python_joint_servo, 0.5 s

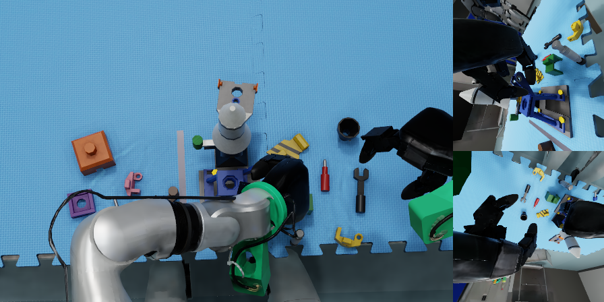R joints -25 -59 5 22 -5 -39 40, 285 -208 190, -15 34 -93, 67 72 16, 61, tips -5 46 136, -8 118 134, -43 38 56. L joints -89 21 -105 3 33 12 -20, 294 -30 107, 54 41 -74, -1 88 48, 14, tips 11 -77 130, 10 -94 131, -37 -38 67. Camera 79 29 1040, 29 -2 -96, -7 -100 0
right.servo_j([-0.431, -1.034, 0.093, 0.392, -0.086, -0.684, 0.697])
right.gripper.move(0.061)
right.move_thumb(-0.005, 0.046, 0.136)
right.move_index(-0.008, 0.118, 0.134)
right.move_middle(-0.043, 0.038, 0.056)
left.servo_j([-1.549, 0.358, -1.832, 0.055, 0.578, 0.208, -0.343])
left.gripper.move(0.014)
left.move_thumb(0.011, -0.077, 0.130)
left.move_index(0.010, -0.094, 0.131)
left.move_middle(-0.037, -0.038, 0.067)

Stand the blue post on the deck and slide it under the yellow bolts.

right.gripper.move(0.060)
left.servo_j([-1.511, 0.479, -1.842, -0.072, 0.647, 0.292, -0.274])
left.gripper.move(0.000)
left.move_thumb(0.011, -0.078, 0.130)
left.move_index(0.010, -0.095, 0.131)
